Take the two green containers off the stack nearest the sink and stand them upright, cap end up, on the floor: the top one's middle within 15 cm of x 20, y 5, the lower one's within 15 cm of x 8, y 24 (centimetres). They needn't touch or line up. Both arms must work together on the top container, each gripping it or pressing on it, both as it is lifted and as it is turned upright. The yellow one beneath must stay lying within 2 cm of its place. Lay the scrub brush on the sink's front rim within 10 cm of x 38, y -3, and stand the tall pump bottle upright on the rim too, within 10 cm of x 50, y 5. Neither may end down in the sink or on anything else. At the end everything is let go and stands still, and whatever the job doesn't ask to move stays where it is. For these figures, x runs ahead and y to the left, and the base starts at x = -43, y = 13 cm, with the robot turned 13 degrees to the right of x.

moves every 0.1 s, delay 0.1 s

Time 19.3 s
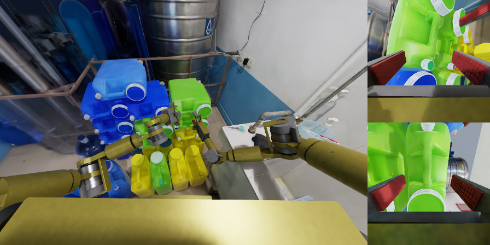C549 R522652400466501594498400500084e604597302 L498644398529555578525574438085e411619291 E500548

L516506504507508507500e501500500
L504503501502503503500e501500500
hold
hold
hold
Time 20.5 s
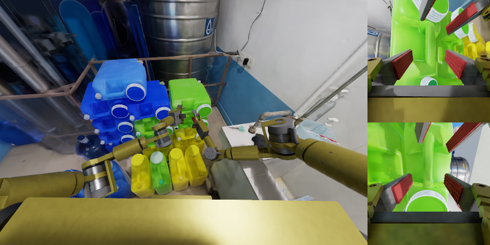C549 R522653405466501594498400500064e602598302 L507650404534550579511582443063e416619289 E500548

R496500512501501500493 L505507510500500500494
R496500511 L505505510
R495500510e495504497 L505506509
R496500510e496504497 L504505509
R498501509 L503504508
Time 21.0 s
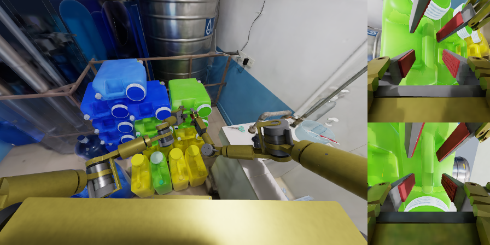C549 R520653411466500594498400499054e597599301 L510654408534550579511582443055e420617290 E500548

R497500507 L503503507
R498500504500500500460 L502501504500501500460
R499499501500500500460 L500500501500501500460
R500500500499500500460 L500499500500500500460
R500500500499500500475 L500500500500500500473
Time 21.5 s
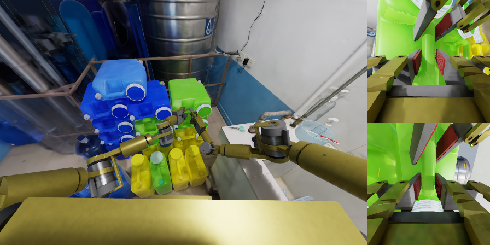C549 R519653413467500594498400499025e594600300 L511655411535550579510582443028e421615292 E500548

R500499500501500500479 L500500500500500500473
R500500500501499500479 L500500500500500500473
R499501499500499499479
R504492498500501500490 L503492498
R507485496 L507485496
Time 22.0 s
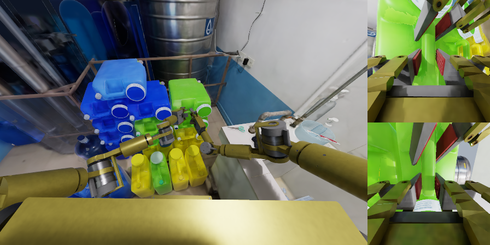C549 R519653413467500594499400500022e595600300 L511655410535550579510582443028e422615292 E500548

R509483496500501499490 L509483495500501500490
R510481496 L509481496
R507489498e514497502 L505489498
R503497500e506503498 L502496500
hold
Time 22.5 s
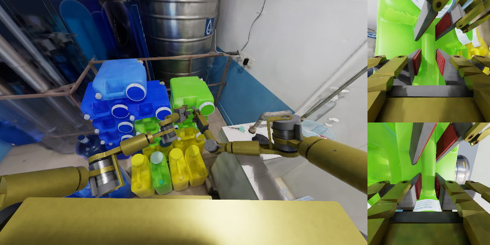C549 R523646411468501595499400501022e604595304 L514649408536551579510581443028e423614293 E500548

hold
hold
R503489493499502500490 L503489493499502500490
R507478485497503500490 L507478485497504500490
R512468479496504499490 L511468479496505499490
R515462474495506499490 L513462475495506499490
